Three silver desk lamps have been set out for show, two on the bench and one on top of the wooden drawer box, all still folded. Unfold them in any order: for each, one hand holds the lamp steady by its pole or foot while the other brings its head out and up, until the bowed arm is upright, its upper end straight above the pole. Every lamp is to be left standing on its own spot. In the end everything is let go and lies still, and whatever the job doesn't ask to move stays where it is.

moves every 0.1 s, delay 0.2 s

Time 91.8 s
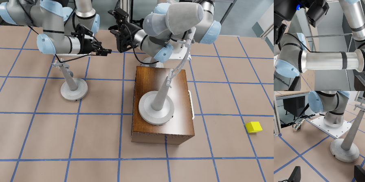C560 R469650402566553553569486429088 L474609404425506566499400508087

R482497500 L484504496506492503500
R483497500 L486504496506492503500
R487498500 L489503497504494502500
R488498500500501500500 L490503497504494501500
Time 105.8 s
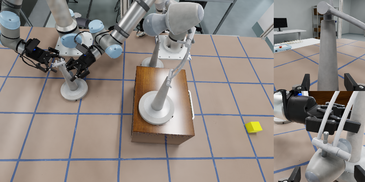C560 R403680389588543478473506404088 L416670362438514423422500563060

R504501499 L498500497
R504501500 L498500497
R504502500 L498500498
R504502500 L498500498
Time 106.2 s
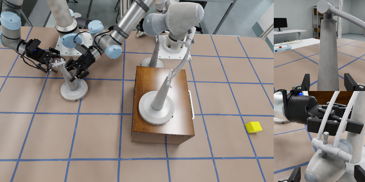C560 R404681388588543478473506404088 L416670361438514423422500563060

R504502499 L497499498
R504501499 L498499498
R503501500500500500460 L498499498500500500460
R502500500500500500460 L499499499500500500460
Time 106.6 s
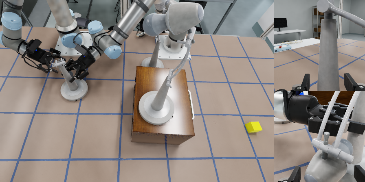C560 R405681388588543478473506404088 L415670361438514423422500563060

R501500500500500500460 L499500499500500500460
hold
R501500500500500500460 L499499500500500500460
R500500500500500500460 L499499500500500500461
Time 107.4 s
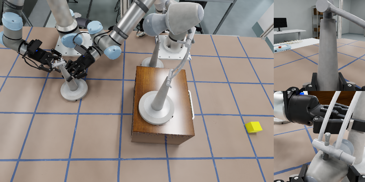C560 R405681388588543478472506404067 L415670360438514423422500563035

hold
hold
hold
hold
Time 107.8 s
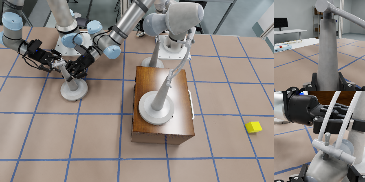C560 R405681388588543478472506404067 L415670360438514422422500562035

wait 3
R498496504503500501490
R496492508506500502490
R493488512508500503490
R492485514510500503490
R493488512509500503490
R493486512509501503490
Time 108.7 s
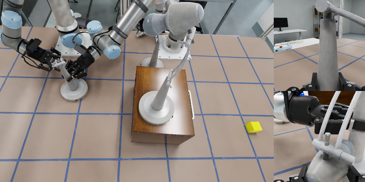C560 R404680390587545480472510405067 L415670360438514423422500562035

R493485512510501503490
R493484513511501503490
R492482514511501503490
R494486511509501502490
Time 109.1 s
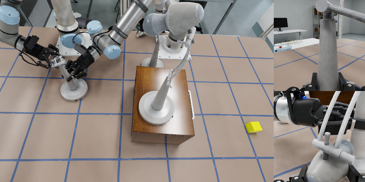C560 R402676393585549483471517406067 L415670360438514423422500562035

R494485511509501503490
R494484511510501503490
R494482511511502503490
R493480512512502504490
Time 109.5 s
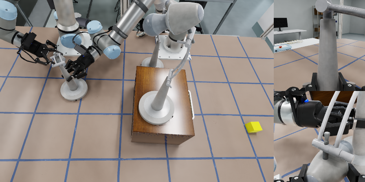C560 R401673395584552486470524408067 L415670360438514423422500563035

R495484509509501503490
R495483509509502503490
R495482508510502503490
R494481509511502504490
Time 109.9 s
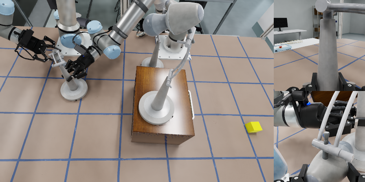C560 R399668398582556490468531411067 L415670360438514423422500562035

R494479509511502504490
R495483507509501503490
R495482506509501503490
R496481506509501504490
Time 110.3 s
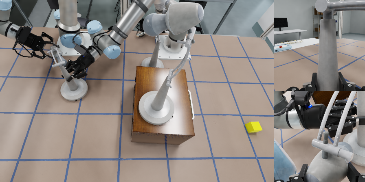C560 R398664400581559494466538414067 L415670360438514423422500562035

R495480506510502504490
R495478507511502505490
R496482505509502504490
R497482505509502504490
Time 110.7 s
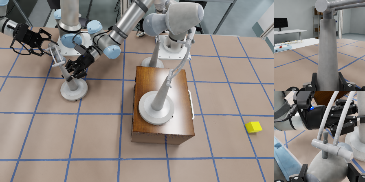C560 R397660402579561497463544418067 L415670360438514423422500562035

R497481504510502504490
R497479504510502504490
R497477504511502504490
R497482503509502504490
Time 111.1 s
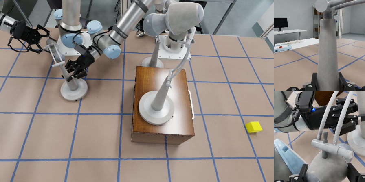C560 R396655403577564501461549422067 L415670360438514423422500562035

R498481502509502504490
R498480502509502504490
R498478502510503505490
R499477502511503505490
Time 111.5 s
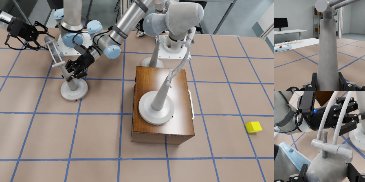C560 R396650403575566505458554427067 L415670360438514423422500562035

R499481501509502504490
R499481500509502504490
R500480500509502504490
R500478499510503505490
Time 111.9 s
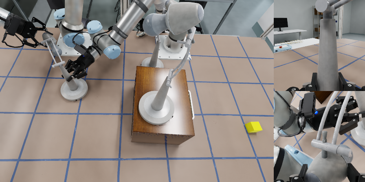C560 R396646404573568509454558433067 L415670360438514423422500562035

R500477499510503505490
R500481499508502504490
R501481499508503504490
R501480498509503505490
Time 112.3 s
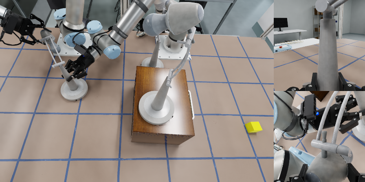C560 R396641404571570513451561438067 L415670360438514423422500562035

R502479497510503505490
R502477497511503506490
R502482497508502504490
R502482496509502504490
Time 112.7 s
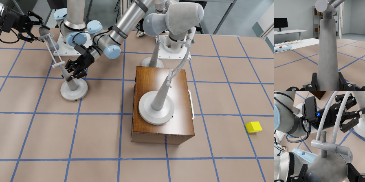C560 R396636403568571516447564444067 L415670360438514423422500562035

R503481496509503505490
R503479495510503505490
R504478494510503506490
R503482495508503504490
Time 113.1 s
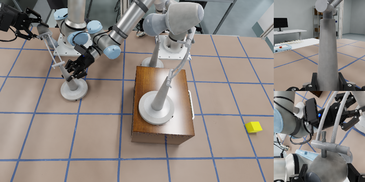C560 R397631402566572520443566450067 L415670360438514423422500562035

R503482494508503505490
R504482494508503505490
R505480493509503506490
R505479492510503506490
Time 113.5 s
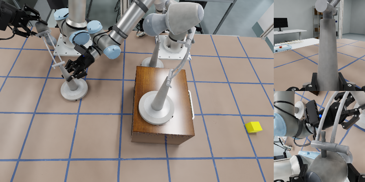C560 R397627401564573524439567457067 L415670360438514423422500562035

R504483493508502505490
R504483492508502505490
R505483491509503505490
R506482490509503506490
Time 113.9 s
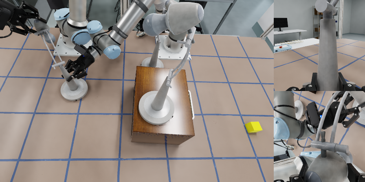C560 R398623399561574528435567463067 L415670360438514423422500562035

R506481489510503506490
R505485492508503505490
R506485491508503505490
R506485490508503505490
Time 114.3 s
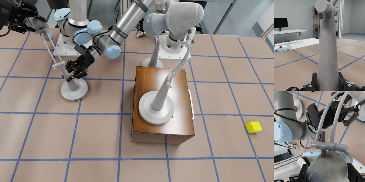C560 R400618397558575532431566470067 L415670360438514423422500562035

R507483489509503506490
R508482487510503507490
R506486490508502505490
R507486489508502506490
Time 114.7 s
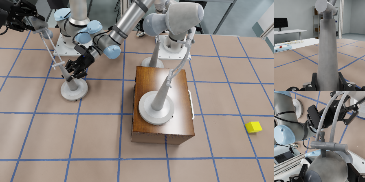C560 R401615395555575536428565476067 L415670360438514423422500562035

R507486488508503506490
R508485487509503506490
R509484485509503507490
R507488488507503505490
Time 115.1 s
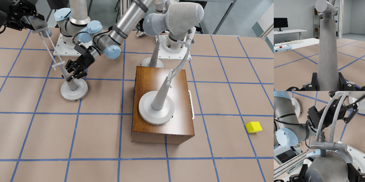C560 R403611392552575540424563482067 L415670360438514423422500562035

R508488488507503506490
R508489487508503506490
R509488485509503507490
R510487484509503507490
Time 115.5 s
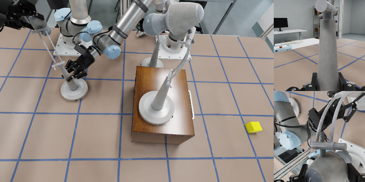C560 R404608389550575544421560488067 L415670360438514423422500562035

R508490487507502506490
R509490486507502506490
R509491485508502506490
R510490484508502507490
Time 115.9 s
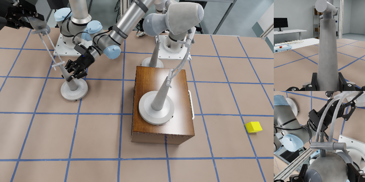C560 R406605386546574548417556493067 L415670360438514423422500562035

R511490483509503508490
R509492486507502506490
R509493486507502506490
R508494486506502506490
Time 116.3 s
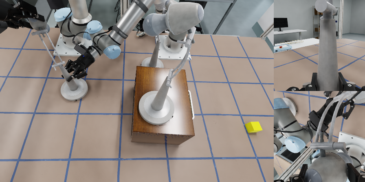C560 R409603382543573552414551499067 L415670360438514423422500562035

R508494486506502506490
R508495486506502506490
R507495487506502505490
R507496488505502505490
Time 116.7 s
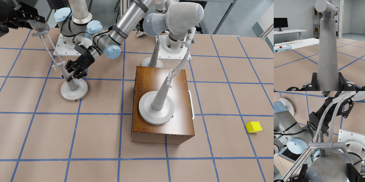C560 R411602379540573556412547503067 L415670360438514423422500562035

R506496490505501504490
R505497490504501504490
R505498491504501503490
R505498492503501503490
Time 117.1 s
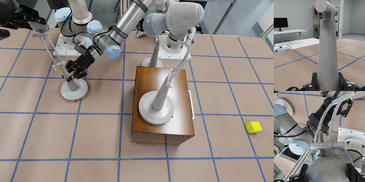C560 R412601376538572558410543506067 L415670360438514423422500562035

R505498492503501503490
R504499493503501503490
R504499493503501503490
R504499494502501502490
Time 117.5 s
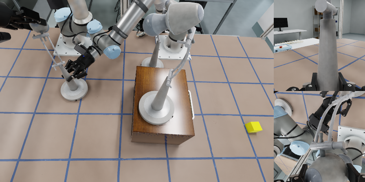C560 R413600375537571560409541507067 L415670360438514423422500562035

R503499494502501502490
R503499494
R503499495502501502490
R503500495
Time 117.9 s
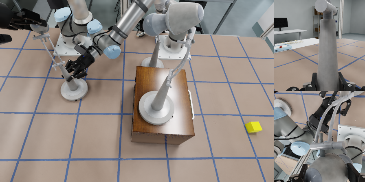C560 R414600373536571561408539509067 L415670360438514423422500562035

R503500495
R503500495502500501490
R502500495
R502500495502500501490
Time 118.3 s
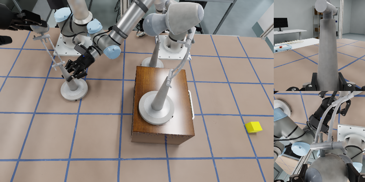C560 R414599373535570562408538510067 L415670360438514423422500562035

R502500495
R502500495502501502490
R503500495
R502500496
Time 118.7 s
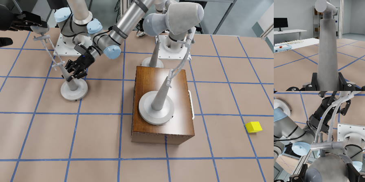C560 R415599372535569563408537510067 L415670360438514423422500562035

R502500497
R501500498
hold
hold
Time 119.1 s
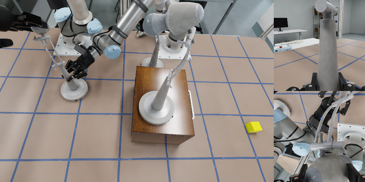C560 R415599371534569564407535511067 L415670360438514423422500562035

hold
R500500499500500500521 L500500500500500500522
R500500499500500500521 L500500500500500500522
R500500499500500500521 L500500500500500500522
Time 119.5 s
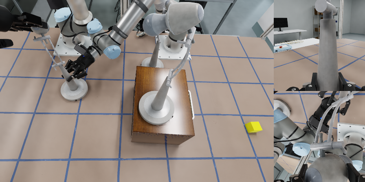C560 R415599371534569564407535511067 L415670360438514423422500562035

R500500499500500500521 L500500500500500500522
R500500499500500500521 L500500500500500500522
R500500500500500500507 L500500500500500500510
hold
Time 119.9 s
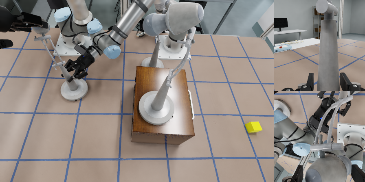C560 R415599371534569564407535511089 L415670360438514423422500562057

hold
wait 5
R499496497 L504500504500500500530
R497493494 L507499508500500500530
R495490491 L510498511500500500530
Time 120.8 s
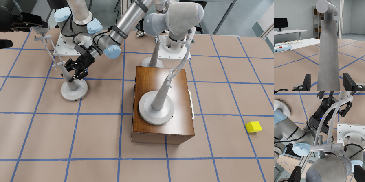C560 R415599371534569564407535512088 L415670360438514423422500562057

R494489489 L511498513500500500530
R494488489 L511498513500500500524
R494489489 L510498513500500500510
R494491491 L509498511
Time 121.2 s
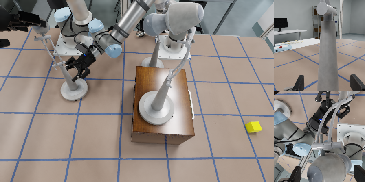C560 R414597369534569564407535511088 L417669363438514423422500563088

R495492491 L508498510
R495492492 L508498509
R495493492 L508499508
R495493493 L507499508
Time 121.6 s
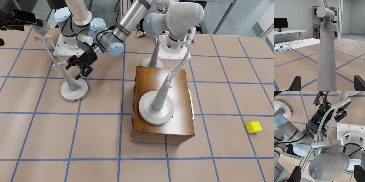C560 R413595367534569564407535511088 L419669365438514423422500563087

R496494494 L507499507
R496494494 L506499507
R496495495 L505499506
R496496495 L505499506
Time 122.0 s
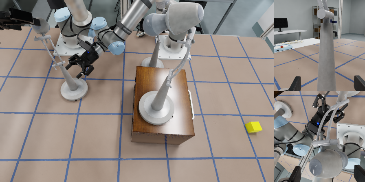C560 R413593365534569564407535511088 L420669367438514423422500563087

R497496495 L505499505
R497497496 L504499505
R497497496 L504499504
R497497496 L504499504
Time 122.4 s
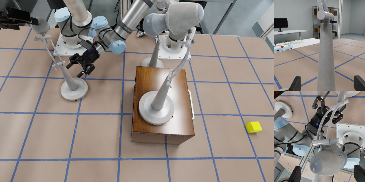C560 R412592364534569564407535511088 L421668368438514423422500563087

R497497496 L504500504
R497497496 L504500503
R497497497 L503500503
R497497497 L503499503
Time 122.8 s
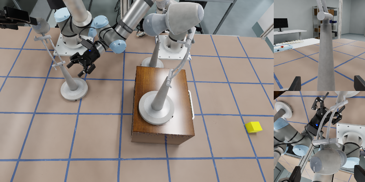C560 R412591363534569564407535511088 L422668369438514423422500563087

R497497497 L503499504
R498497497 L503499504
R498498496 L504499504
R498498497 L503500503
